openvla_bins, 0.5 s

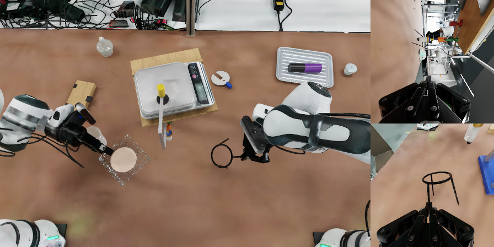R 207 117 918, -40 59 70, -35 -80 48, 6. L -249 91 855, 90 38 -22, -3 -43 -90, 2. Camera 1023, -1 -42 -91

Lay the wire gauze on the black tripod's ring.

110 150 130 105 88 129 0 170 146 123 129 127 127 1
